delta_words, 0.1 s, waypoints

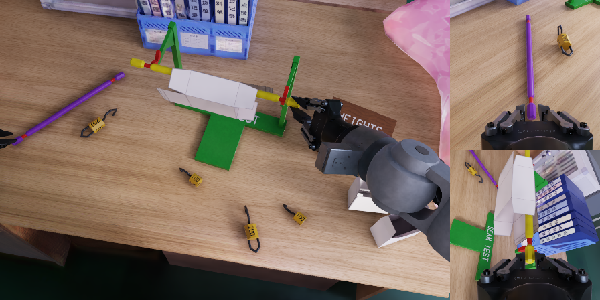R 127 823 438, -40 57 72, 20 -71 68, 15. L -524 1128 507, 55 72 42, 61 0 -79, 22. Camera 1163, 0 92 39, 100 0 0

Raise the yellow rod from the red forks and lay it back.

R right 4 down 1 away 13 tipaway 0 close 15 L right 0 tipaway 0 open 1
